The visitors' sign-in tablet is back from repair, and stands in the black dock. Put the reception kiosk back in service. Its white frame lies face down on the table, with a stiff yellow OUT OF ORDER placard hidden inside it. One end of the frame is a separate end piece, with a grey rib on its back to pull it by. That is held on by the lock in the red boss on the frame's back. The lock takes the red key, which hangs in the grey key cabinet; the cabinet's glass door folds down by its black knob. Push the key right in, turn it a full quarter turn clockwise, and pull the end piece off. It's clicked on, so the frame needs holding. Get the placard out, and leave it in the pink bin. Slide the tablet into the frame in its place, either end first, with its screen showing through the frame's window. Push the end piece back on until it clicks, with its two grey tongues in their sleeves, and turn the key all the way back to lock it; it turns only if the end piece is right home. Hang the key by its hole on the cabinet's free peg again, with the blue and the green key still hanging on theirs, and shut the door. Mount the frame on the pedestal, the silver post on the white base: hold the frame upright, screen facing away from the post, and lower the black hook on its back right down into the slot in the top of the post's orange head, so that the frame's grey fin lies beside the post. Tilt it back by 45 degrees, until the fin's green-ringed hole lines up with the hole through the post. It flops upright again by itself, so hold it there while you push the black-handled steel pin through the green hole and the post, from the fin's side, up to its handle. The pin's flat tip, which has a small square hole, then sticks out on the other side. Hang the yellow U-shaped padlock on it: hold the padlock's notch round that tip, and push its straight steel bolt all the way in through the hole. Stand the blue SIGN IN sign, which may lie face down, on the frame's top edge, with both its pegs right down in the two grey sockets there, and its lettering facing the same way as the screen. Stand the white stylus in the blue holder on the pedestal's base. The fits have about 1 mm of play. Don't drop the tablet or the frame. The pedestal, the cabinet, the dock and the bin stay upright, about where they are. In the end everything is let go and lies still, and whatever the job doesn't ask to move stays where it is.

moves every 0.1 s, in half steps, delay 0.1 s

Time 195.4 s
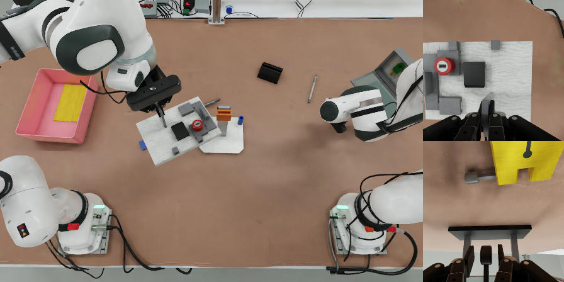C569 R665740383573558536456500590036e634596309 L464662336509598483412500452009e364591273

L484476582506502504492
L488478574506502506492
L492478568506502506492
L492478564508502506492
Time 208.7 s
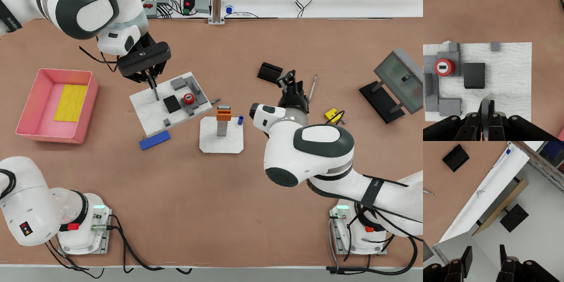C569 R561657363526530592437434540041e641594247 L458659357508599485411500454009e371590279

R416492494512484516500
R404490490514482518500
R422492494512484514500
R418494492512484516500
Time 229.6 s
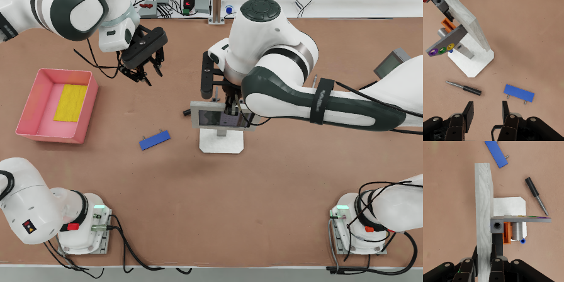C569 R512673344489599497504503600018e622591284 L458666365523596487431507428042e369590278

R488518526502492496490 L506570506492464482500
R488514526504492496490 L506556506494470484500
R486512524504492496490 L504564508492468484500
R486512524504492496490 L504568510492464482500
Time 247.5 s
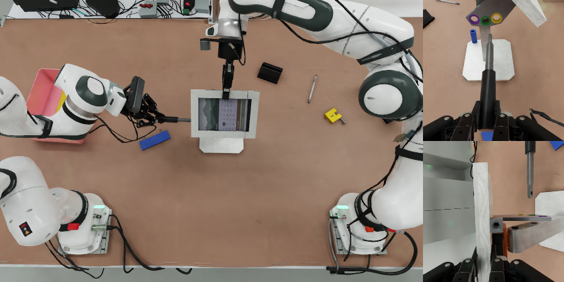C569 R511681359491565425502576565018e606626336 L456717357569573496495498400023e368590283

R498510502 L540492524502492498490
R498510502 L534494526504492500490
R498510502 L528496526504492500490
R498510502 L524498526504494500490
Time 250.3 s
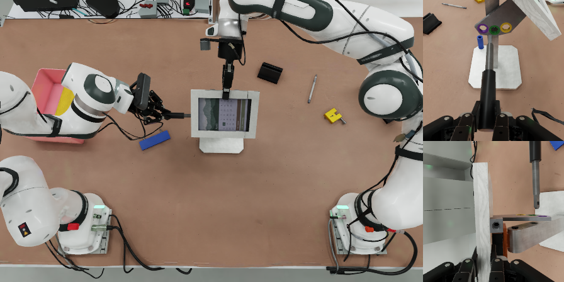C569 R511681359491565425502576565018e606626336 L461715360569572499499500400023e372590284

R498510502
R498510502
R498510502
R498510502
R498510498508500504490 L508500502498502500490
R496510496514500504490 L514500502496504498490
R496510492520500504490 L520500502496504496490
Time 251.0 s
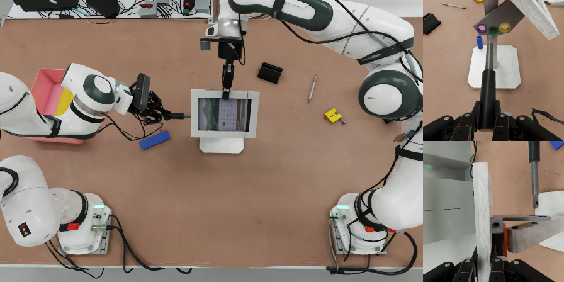C569 R511681359491565425502576565018e606626336 L461715360570572498499499400023e371590284

R498510490522500504490 L520500506496504496490
R498512486532500504490 L516502510
R498512482538500504490 L514506510
R498512484536500506490 L512508510
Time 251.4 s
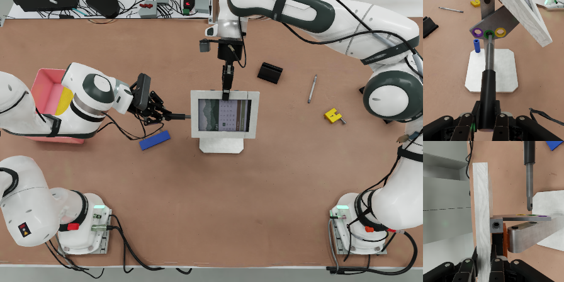C569 R511681358492570429502572570018e607623334 L462714359571570497497498400023e371590284

R498512488530500506490 L512510510
R498510492520500506490 L510510510
R498510496514500508490 L508512510
R498510500510500508490 L506514508
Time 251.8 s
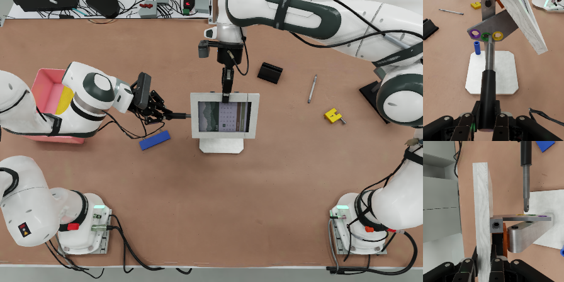C569 R511681356493577437503564577018e609616329 L463714360572570496497498400023e372590285

R498510500508500508490 L504512504
R498510500508500508490 L502506502
R498510500508500508490
R498510500508500508490 L502496496
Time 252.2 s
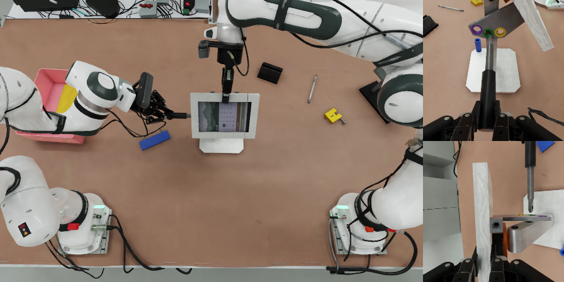C569 R511681356493577437503563577018e609616329 L463716361570571496497497400023e375590287

R498510500508500508490 L500494496
R498510500508500508490 L500494496
R498510500508500508490 L498494496
R498510500508500508490 L498494496
R498510500508500508490 L498494496
R498510500508500508490 L498494496
R498510500508500508490 L498494496
R498510500508500508490 L498494496
R498510500508500508490 L498494496
R498510500508500508490 L498494496
R498510500508500508490 L498496496
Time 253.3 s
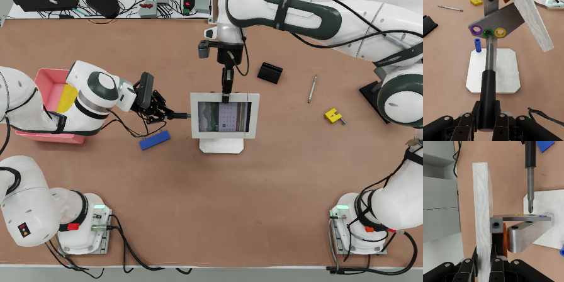C569 R511681356493577437503563577018e609616329 L464716361571571496497497400023e375590287

R498510500508500508490 L498498496
R498510500508500508490 L498500496
R498510500508500508490
R498510500508500508490
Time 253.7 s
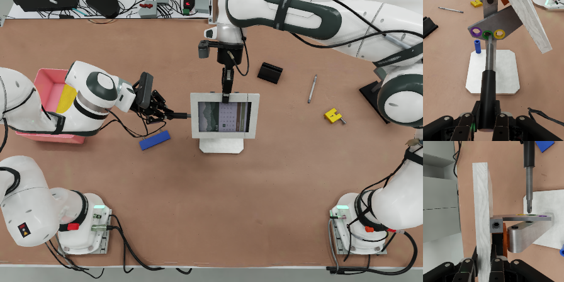C569 R511681356493577437503563577018e609616329 L463715360571570496497497400023e374590286

R498510500508500508490
R498510500508500508490
R498510500508500508490
R498508506498500508490
R498508510488500508490
R498508510488500508490
R498508510488500508490
R498508508490500508490
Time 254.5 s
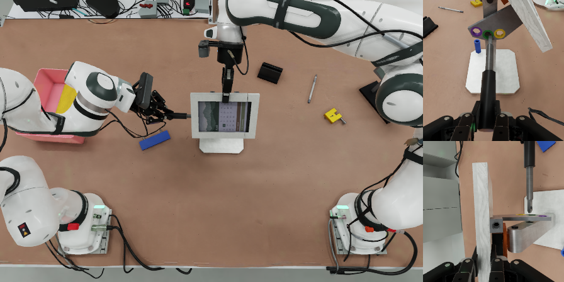C569 R511681356493575435503566575018e609617330 L463715360571570496497498400023e374590286

R498508508494500508490
R498508506496500506490
R498508504498500506490
R498508504498500506490
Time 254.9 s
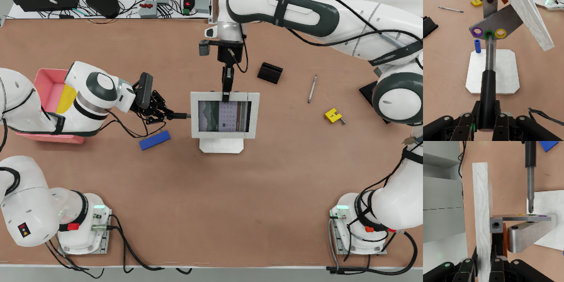C569 R511681357493574433502567574018e608619331 L463715360571570496497497400023e374590286

R498508504498500506490
R498508504498500506490
R498508508494500506490 L504500500
R498508510488500506490 L508500500
R498508510490500506490 L512500500
R498508508490500506490 L516500502
R498508506494500506490 L518500504
R498508504498500506490 L520500506
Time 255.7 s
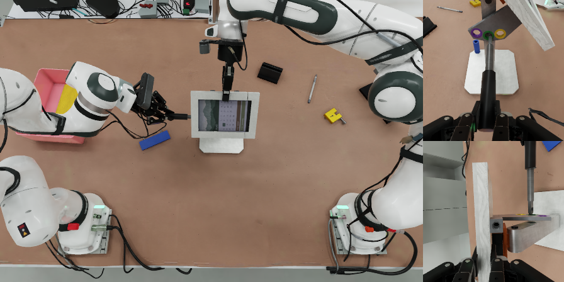C569 R511681358492571430502570571018e608621333 L464715360571571496497497400023e374590286

R498508504498500506490 L524500506
R498508502 L528500504
R498508502498500506490 L532500504
R498508502498500506490 L536500504
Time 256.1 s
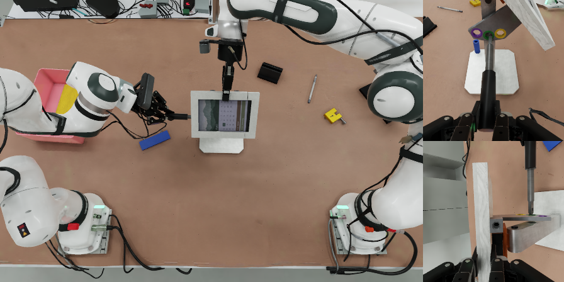C569 R511681358492571430503570571018e608621333 L464715360571571496497498400023e374590286

R498508502498500506490 L538498506
R498510502498500506490 L542498506
R498510502498498506490 L556498504
R498510502498498506490 L570498504
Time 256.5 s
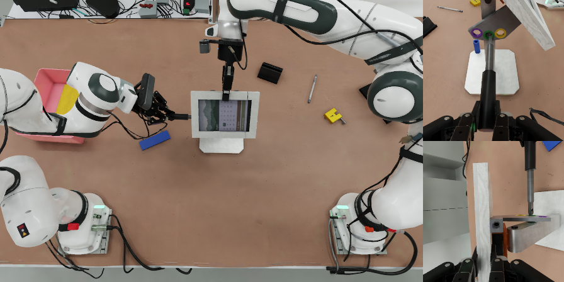C569 R511681358492571430503570571018e608621333 L465716360570571496497498400023e374590286

R498510502498498506490 L582498504
R496510502500498506490 L592498504
R492510500500498508490 L600500502
R486510498500500508490 L608500500496502496490
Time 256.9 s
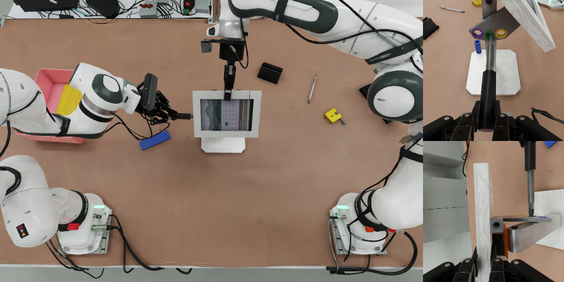C569 R513681358493571430504571571018e608621333 L468715361570571499499499400023e376590287

R478510498500500510490 L616498496494504496490
R472510496502500512490 L624496494494504496490
R466510496502500512490 L630494490494506494490
R458512494502502514490 L632492488494506494490
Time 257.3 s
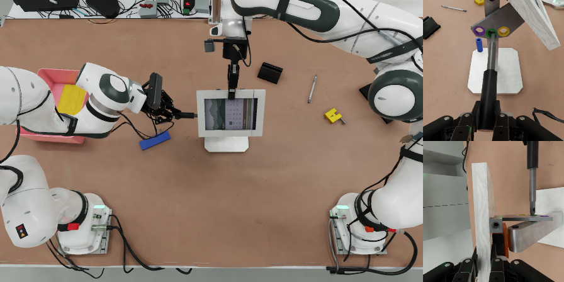C569 R517681359495570429504572570018e609621334 L471717362569572500500500400023e380591288

R452510492504502514490 L630488486494506492490
R446510490504504514490 L630484484494506492490
R440510488504504514490 L630480484494506490490
R438510486504504516490 L628476484494506490490
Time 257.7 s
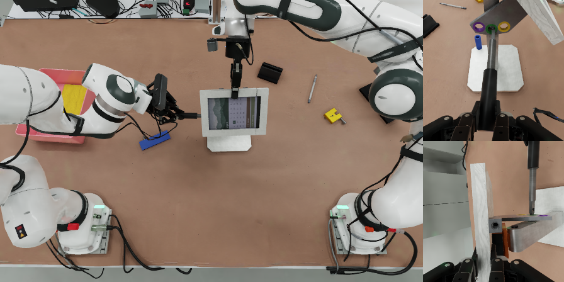C569 R519681360496570428504572569018e609621334 L473719362567574500500500400023e383591289

R436510486504504516490 L630474482494506488490
R434510486504504516490 L634470482492506488490
R434510484504504516490 L634466482492506486490
R432510484504504516490 L638464482492506486490
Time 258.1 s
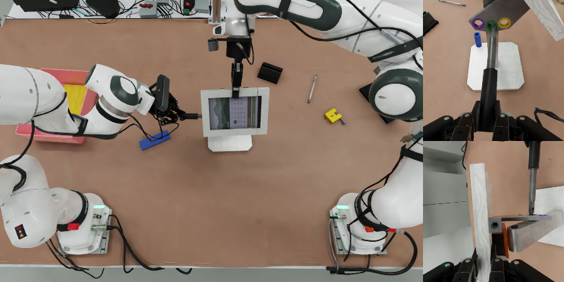C569 R519681360496570428504572569018e609621334 L474720362566575500500500400023e385591290

R430510484504504516490 L636462482494506484490
R430510484504504516490 L640460482494506484490
R428510484504504516490 L638458482494506484490
R428510482504504518490 L636456484494506484490
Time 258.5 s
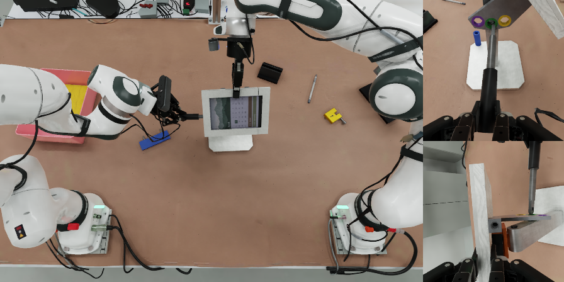C569 R520681360497570428505572569018e610621334 L475721362566575500500500400023e386592290

R426510482504504518490 L634454484492506482490
R426510482504504518490 L634454484492506482490
R426510482504504518490 L632452482492506482490
R426510482504504518490 L632452482492506482490
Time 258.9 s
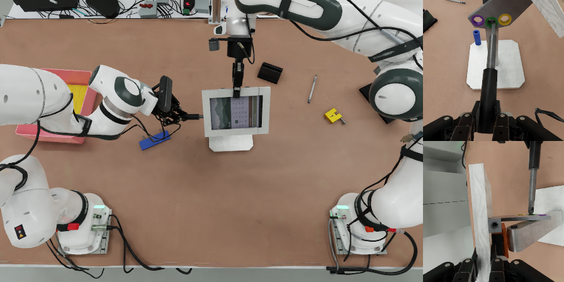C569 R520681360497569428505572569018e610621334 L475721362565576500500500400023e387592291

R426510482504504518490 L632452482492506482490
R426510482504504518490 L632452482492506482490
R426510482504504518490 L632452482492506482490
R426510482504504518490 L632452482492506482490
R426510482504504518490 L632452482492506482490
R426510482504504518490 L632452482492506482490
R426510482504504518490 L632452482492506482490
R500500500500500500490 L500500500500500500490
hold
L498500500
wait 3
L490500500
L482500500
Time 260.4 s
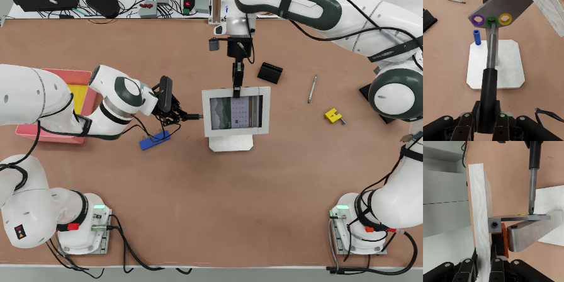C569 R520681360497569428505572569018e609622334 L475721362565576500500500400023e387592291

L478490494496496508490
L476478490494492514490
L478464484490490518490
L484454478490488518490
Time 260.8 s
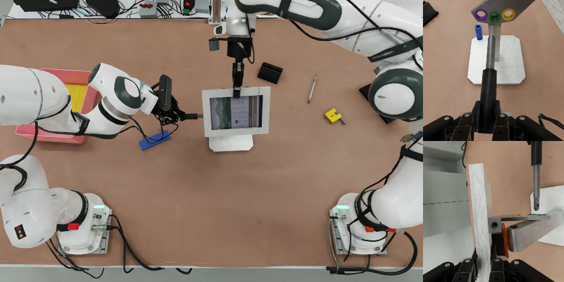C569 R520681360497569428505572569018e609622334 L473720362560580500504497400023e384591289

L488464478494492512490
L488478482498496506490
L490494488
L494504492
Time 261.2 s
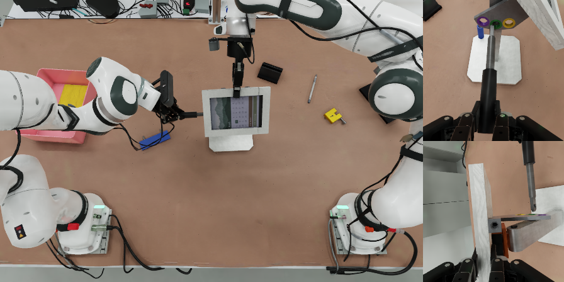C569 R520681360497569428505572569018e609622334 L473715360558582501509495401023e380590286

L500508496
L504506498
L502506500
L500506500
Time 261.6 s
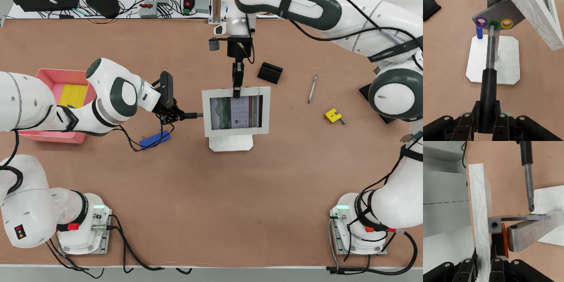C569 R520681360497569428505572569018e609622334 L474715359557582501509495401023e379590286

L500506502
L498506502
L498506504
L498506504
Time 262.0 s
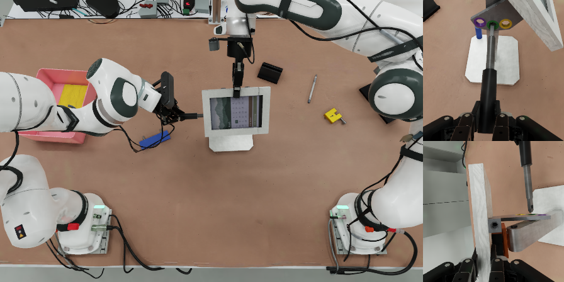C569 R520681360497569428505572569018e609622334 L474715359557582501508495400023e379590286

L498506504
L500506502
L500506502
L500506502
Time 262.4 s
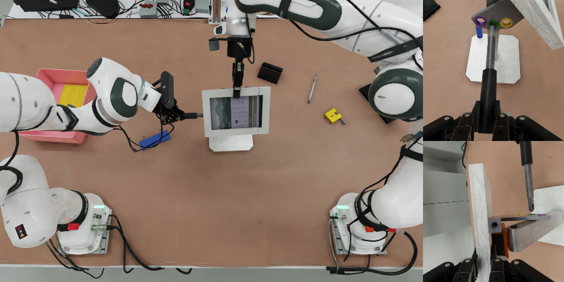C569 R520681360497569428505572569018e609622334 L473715360557582501508495400023e379590286

L502506502
L502506500
L502504500
hold
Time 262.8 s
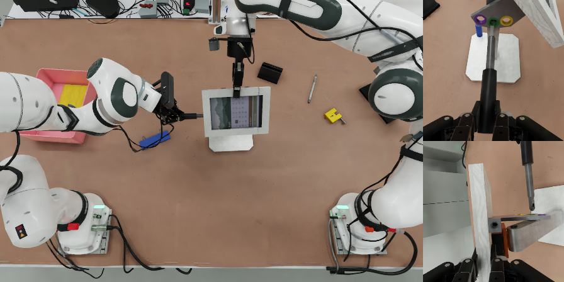C569 R520681360497569428505572569018e609622334 L473716359556583501508495400023e380590286

L504500502
L504498502
hold
hold
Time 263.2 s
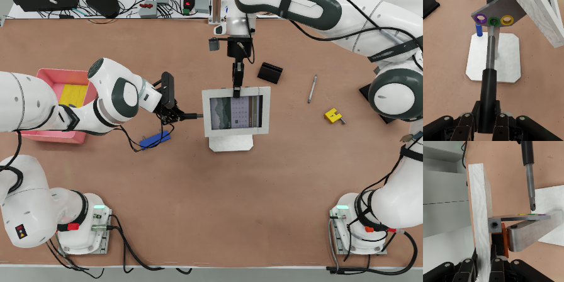C569 R520681360497569428505572569018e609622334 L473716360556583501508495400023e380590286

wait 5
L500498500498502498490
L502498500498504496490
hold
L500498504
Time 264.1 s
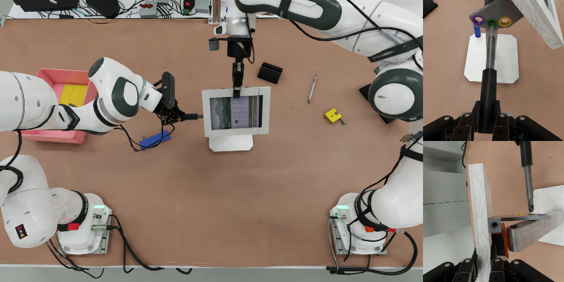C569 R520681360497569428505572569018e609622334 L474716359556583499507494400023e380590286

L502500506
L504500506
L508500506
L512500504
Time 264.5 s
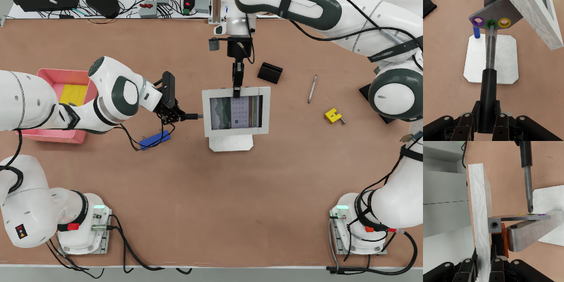C569 R520681360497569428505572569018e609622334 L474715359557582499507494400023e381591287

L514500504
L516502502
L518502500
L520500498
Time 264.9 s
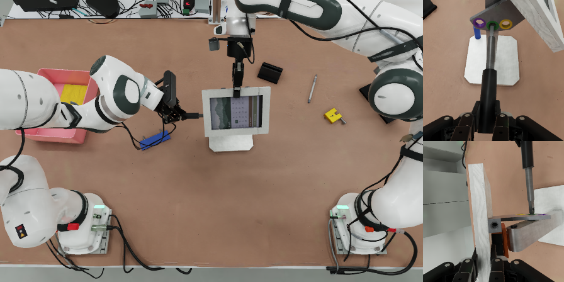C569 R520681360497569428505572569018e609622334 L475715360557582499507494400023e382591287

L524500498
L526500496
L528500498
L528502498
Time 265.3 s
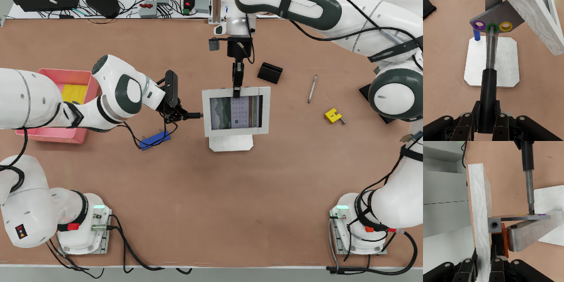C569 R520681360497569428505572569018e609622334 L477715360557582498506494400023e383591288

L524502498
L518502496
L514500496
L510500496
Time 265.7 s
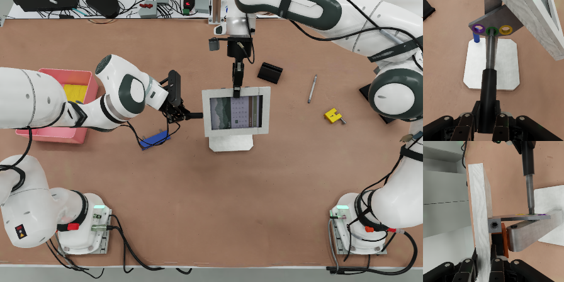C569 R520681360497569428505572569018e609622334 L479716360557582498505494400023e384591288

L508500496
L508500496
L508500498
L504500500
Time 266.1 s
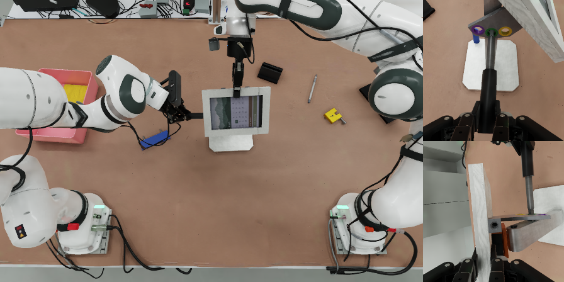C569 R520681360497569428505572569018e609622334 L480715360557582498506493400023e384591288

hold
hold
hold
hold
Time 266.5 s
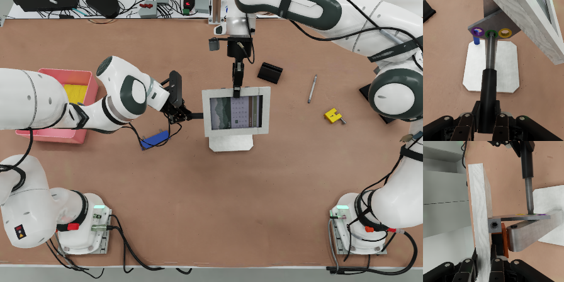C569 R520681360497569428505572569018e609622334 L480715360558582499506494400023e385591288

hold
L504502500
L508502500
L512502500
L516502500
L518502500
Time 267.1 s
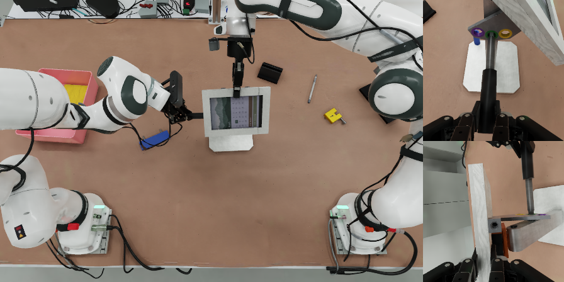C569 R520681360497569428505572569018e609622334 L481715360558582499506494400023e385591288

L520502500
L520500500
L522500500
L524500500
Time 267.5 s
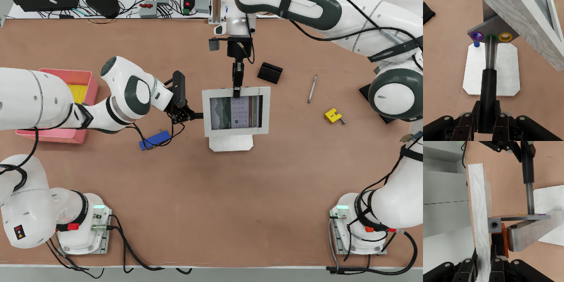C569 R520681360497569428505572569018e609622334 L484716360558582499506495400023e387592289

L524500500
L524500500
L524500500
L518500500
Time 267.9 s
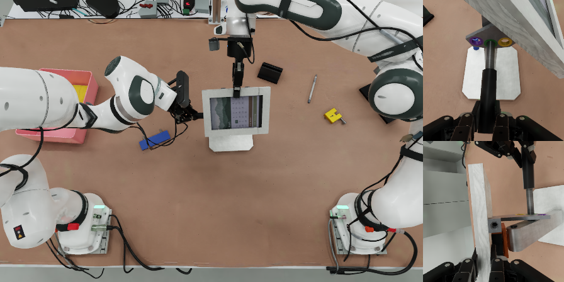C569 R520681360497569428505572569018e609622334 L486716360558582499505495400023e389592289

L514500500496496492490
L510500498496496484490
L506498498498498480490
L504496500500500478490
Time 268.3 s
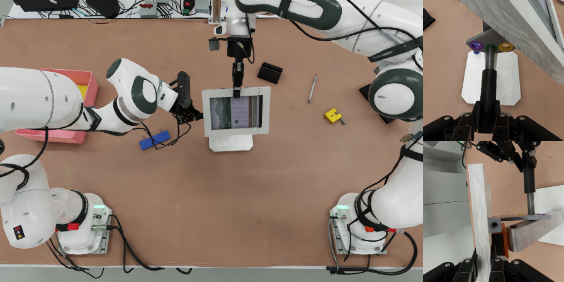C569 R520681360497569428505572569018e609622334 L488716360561579499506494400023e391592290

L502492500498500476490
L500490500498500474490
L496490502498502474490
L494490502498502474490
